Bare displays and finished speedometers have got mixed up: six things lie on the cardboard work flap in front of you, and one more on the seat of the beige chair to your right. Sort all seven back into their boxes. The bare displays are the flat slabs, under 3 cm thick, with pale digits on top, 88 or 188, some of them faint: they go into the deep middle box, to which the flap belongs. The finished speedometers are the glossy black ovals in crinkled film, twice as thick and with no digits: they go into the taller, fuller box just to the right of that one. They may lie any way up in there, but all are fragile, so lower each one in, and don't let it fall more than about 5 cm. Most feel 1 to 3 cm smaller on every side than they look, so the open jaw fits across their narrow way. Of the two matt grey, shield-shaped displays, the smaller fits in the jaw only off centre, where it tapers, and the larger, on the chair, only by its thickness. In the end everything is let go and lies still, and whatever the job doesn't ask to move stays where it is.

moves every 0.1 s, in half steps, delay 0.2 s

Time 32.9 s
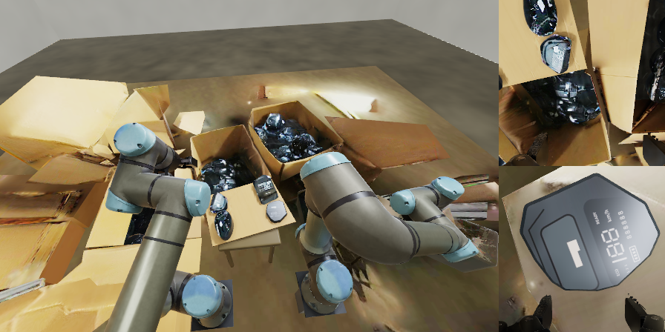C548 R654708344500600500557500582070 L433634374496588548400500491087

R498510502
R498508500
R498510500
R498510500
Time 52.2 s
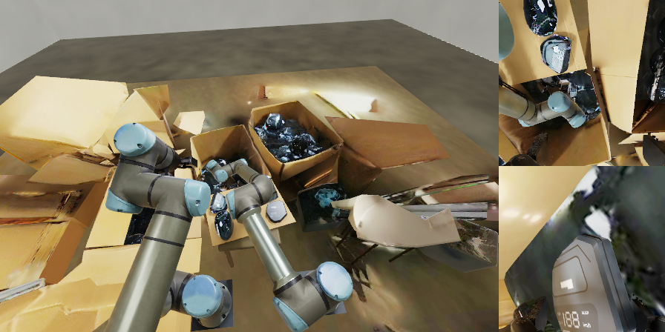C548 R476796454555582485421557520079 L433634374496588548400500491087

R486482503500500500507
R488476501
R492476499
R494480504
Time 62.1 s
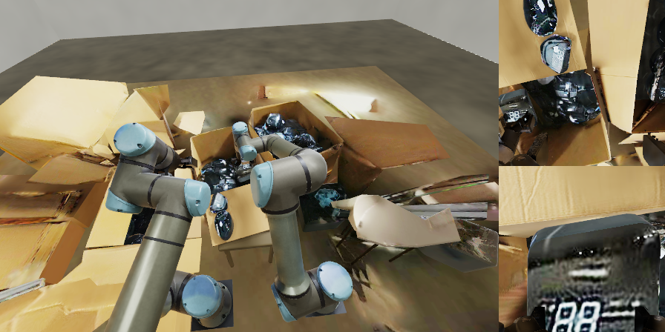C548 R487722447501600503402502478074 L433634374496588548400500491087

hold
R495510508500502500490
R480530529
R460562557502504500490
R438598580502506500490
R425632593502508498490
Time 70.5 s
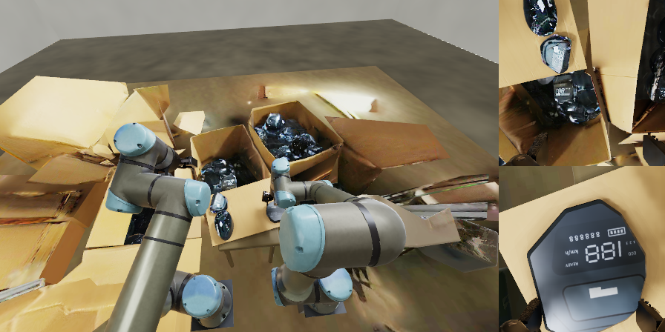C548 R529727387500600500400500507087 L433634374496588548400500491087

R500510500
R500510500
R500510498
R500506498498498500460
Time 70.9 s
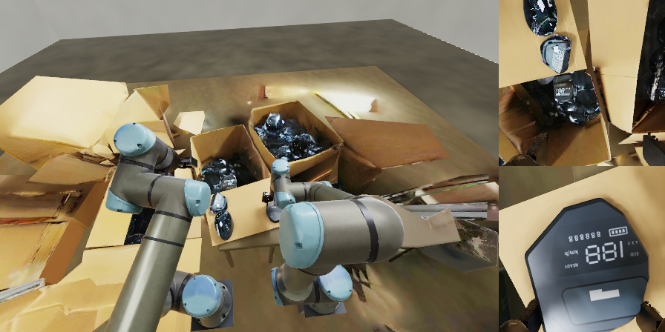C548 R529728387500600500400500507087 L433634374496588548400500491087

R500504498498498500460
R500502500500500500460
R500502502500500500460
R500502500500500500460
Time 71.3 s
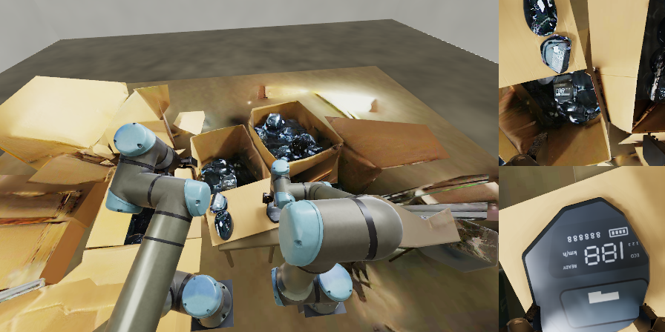C548 R529729386500600500400500506082 L433634374496588548400500491087

R500502500500500500460
R500500498
R500500500
hold
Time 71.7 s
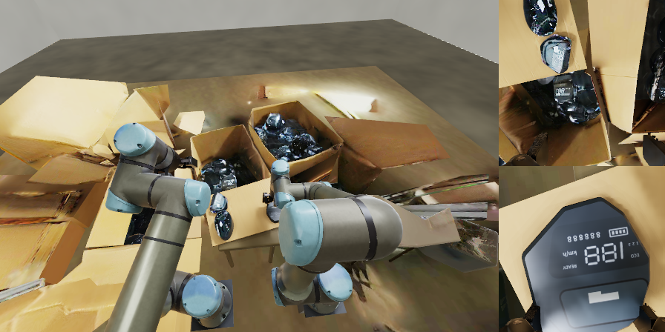C548 R529729387500600500400500506082 L433634374496588548400500491087

hold
R500488500
R500476500
R500472500
R500472502
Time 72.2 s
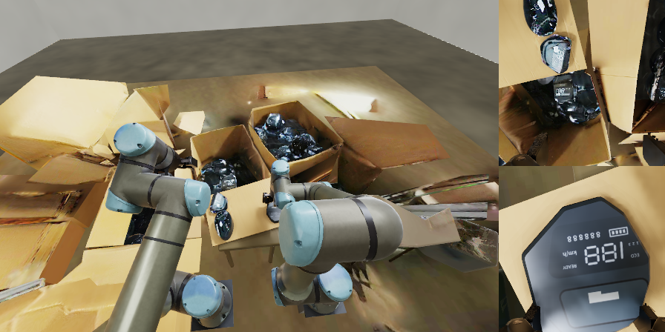C548 R529728386500600500400500506082 L433634374496588548400500491087

R500470502
R500470502
R500482502
R500492502
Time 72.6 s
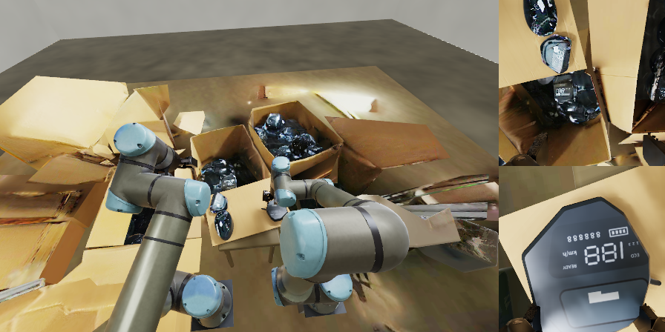C548 R529723386500600500400500506082 L433634374496588548400500491087

hold
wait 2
R495496512
R487490539
R470482578
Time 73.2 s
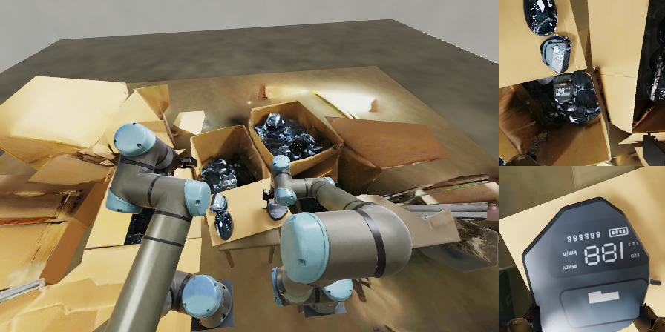C548 R529722387500600500400500506082 L433634374496588548400500491087

R454478615
R434478642
R418484657
R404492663
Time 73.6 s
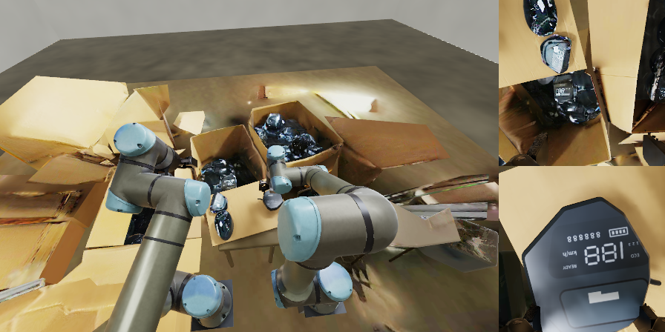C548 R524718402500600500400500507082 L433634374496588548400500491087

R396502659500502498490
R391512646
R393522625
R402526601
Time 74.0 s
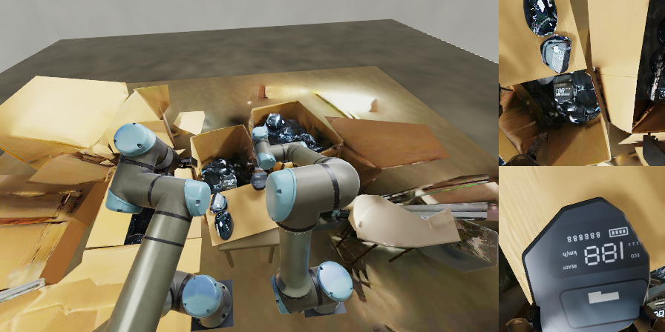C548 R507717431500600501400500507082 L433634374496588548400500491087

R422524575
R451518545
R479510518
R494506502
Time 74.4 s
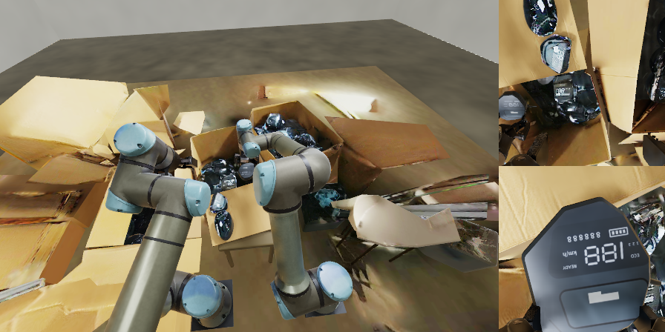C548 R490720448501600501400501507082 L433634374496588548400500491087

hold
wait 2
R496508506
R484522525
R466542552502496498490
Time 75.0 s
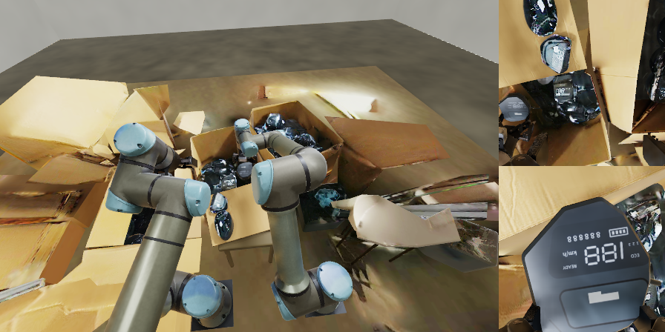C548 R489721450501600501400501507082 L433634374496588548400500491087

R448566576502494498490
R433592591502490498490
R423614599502490498490
R415636594502490498490
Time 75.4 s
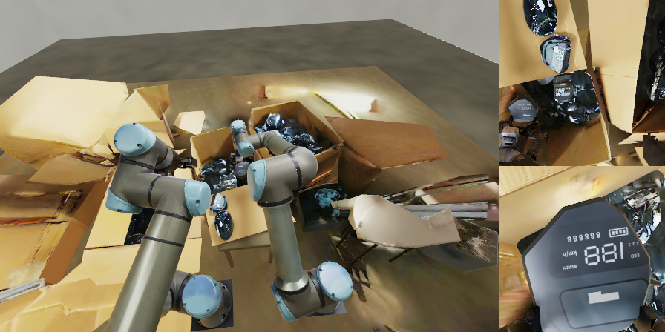C548 R482729459502600502400502505082 L433634374496588548400500491087

R414652586502490498490
R414664574502490498490
R420668556502488498490
R427666539502490498490
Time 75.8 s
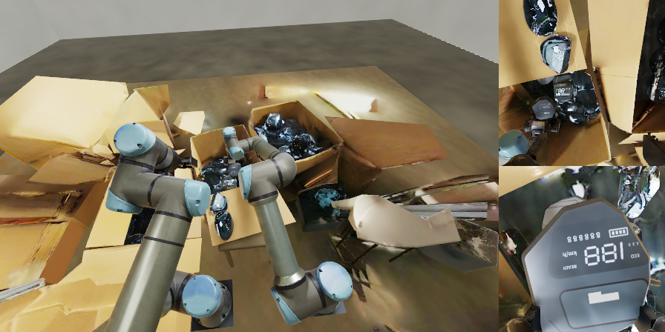C548 R467753476502600503400502499082 L433634374496588548400500491087

R436652523502490500490
R449632512502492500490
R462602503502494500490
R478564500
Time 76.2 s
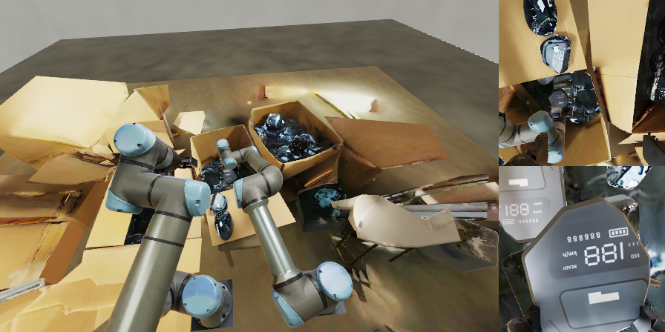C548 R454781484503600505400503493082 L433634374496588548400500491087

R490528499
R498508500
hold
hold
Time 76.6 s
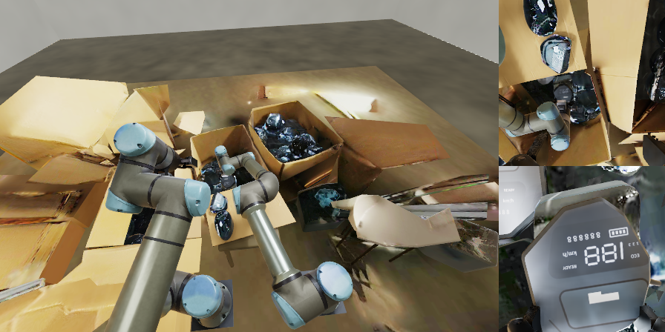C548 R451792484503600506400503491082 L433634374496588548400500491087

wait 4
R500500500500500500514
R500500500500500500506
R500500500500500500506
R500500500500500500505
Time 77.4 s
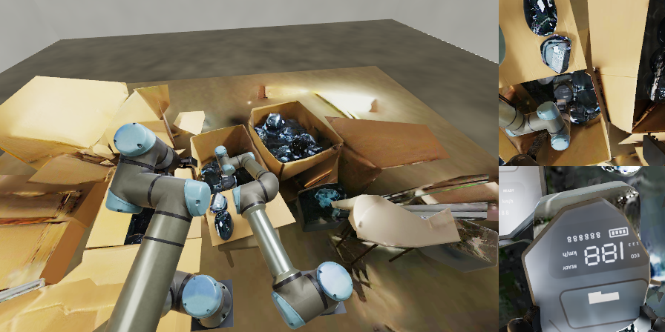C548 R451792484503600506400503491082 L433634374496588548400500491087

hold
hold
hold
hold
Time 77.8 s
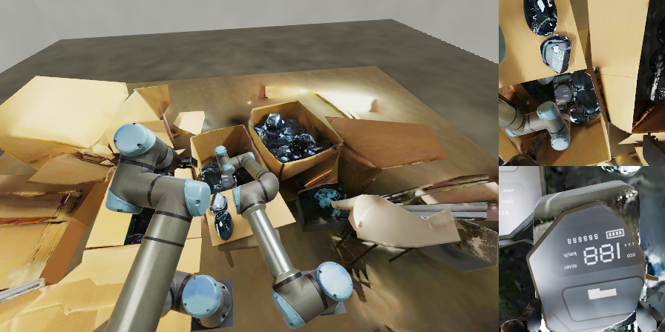C548 R451792484503600506400503491088 L433634374496588548400500491087

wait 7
R511474511
R542408535
R588314565
R632230582
R596304553
R611286540502502500500
R629268523
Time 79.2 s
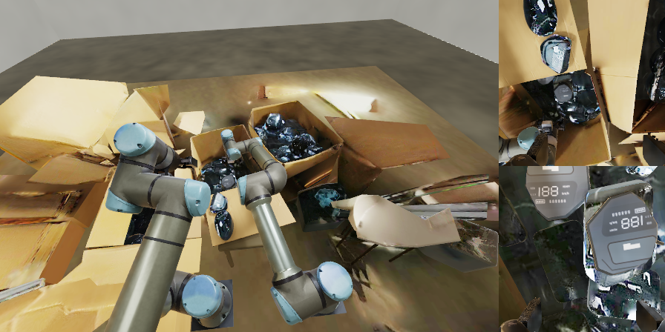C548 R466761494503600506400503491088 L433634374496588548400500491087

R619290521
R608312504
R593344491502502500500
R597338489
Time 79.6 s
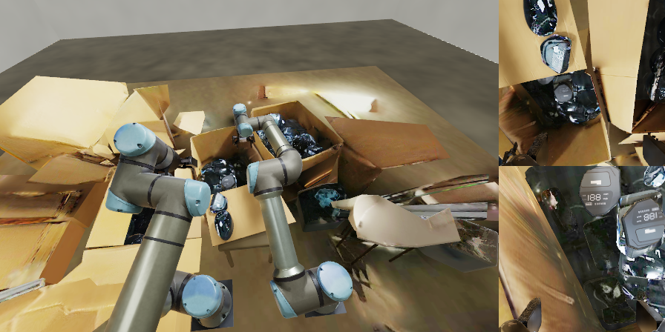C548 R486725498503600506400504492088 L433634374496588548400500491087

R545420493
R512478497
R502494498
R502494500
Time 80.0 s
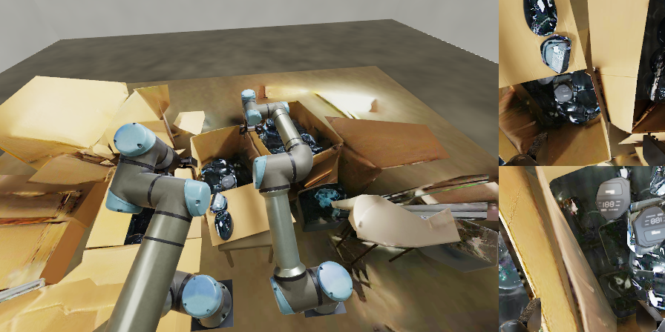C548 R498705497503600507400504493088 L433634374496588548400500491087

R502494500
R502496502
hold
hold
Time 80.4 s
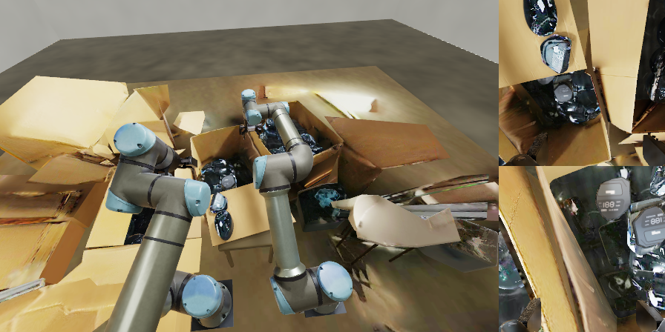C548 R499704497503600507400504493088 L433634374496588548400500491087

hold
hold
R518494501
R568480505
R642458506500502504500
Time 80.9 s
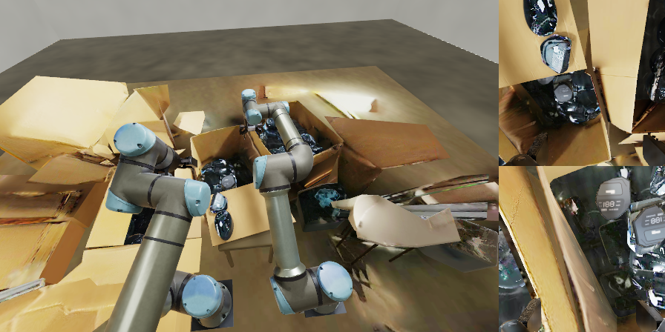C548 R499704497503600507400504493088 L433634374496588548400500491087

R717434500502506506500
R774418482503508508500
R690442482504506506500
R712440459506504506500
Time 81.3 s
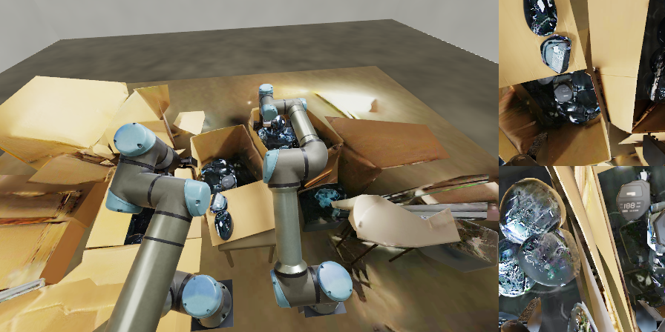C548 R526696497501600507400501495088 L433634374496588548400500491087

R744436427508506507500
R722442432506506504500
R711442409508506505500
R721446378508506505500
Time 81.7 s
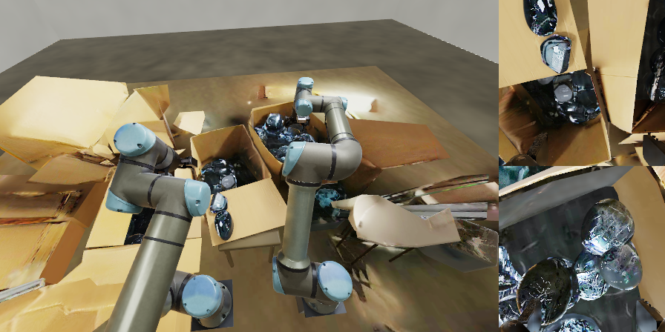C548 R569685488497599511400497498088 L433634374496588548400500491087

R701452384508506503500
R674456374510506501500
R663466353510506501500
R648470366508506501500
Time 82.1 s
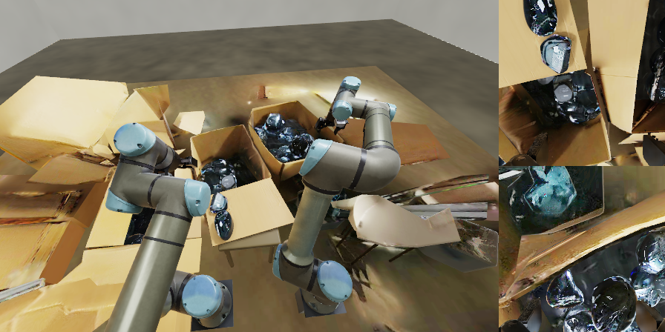C548 R604676469495599515400495502088 L433634374496588548400500491087

R613476374508504501500
R598484371510504499500
R616482334512506499500
R577488375508506497500
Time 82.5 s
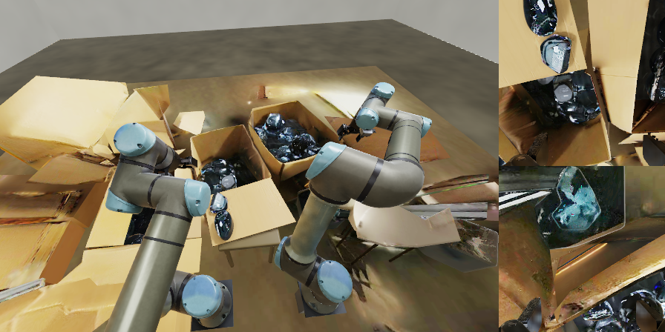C548 R628671446495598520400494504088 L433634374496588548400500491087

R544494423
R518498467
R503500492
hold
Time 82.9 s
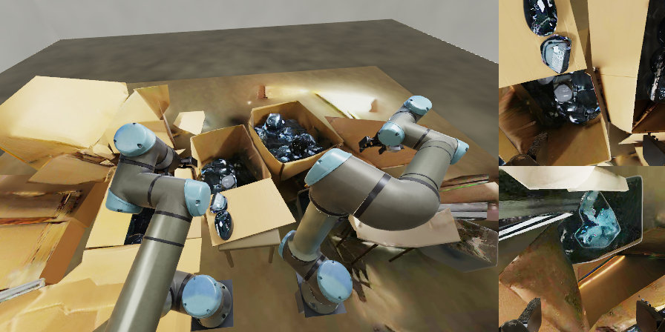C548 R642669425497597525400495507088 L433634374496588548400500491087

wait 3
L517536509494500496500
L558626526479502486500
L610744528460502477500
L587696516467502482500
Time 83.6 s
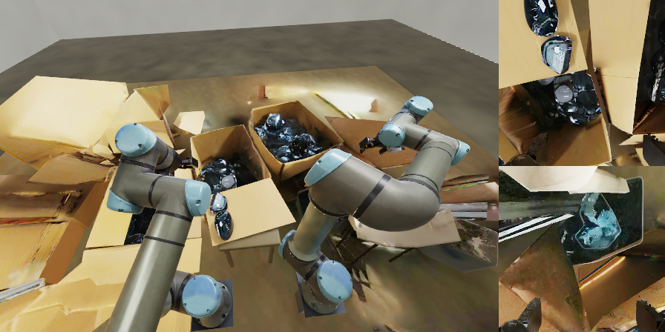C548 R642669424497597525400495507088 L435638375497589546400501491087

L596728481459500481500
L594742443453498479500
L582718444457498483500
L559664430467496488500
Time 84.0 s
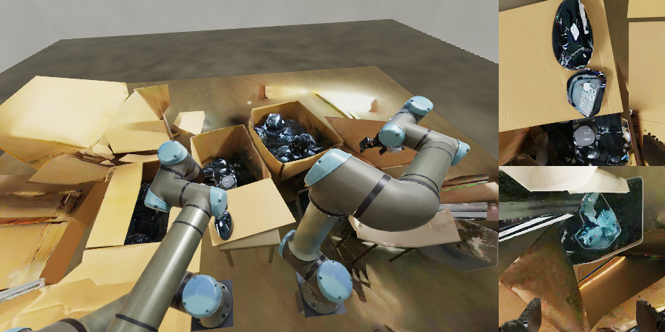C548 R642669424497597525400495507088 L452677376509597524401512490087

L536604444478496492500
L530592450480498495500
L507520488494500498500
hold
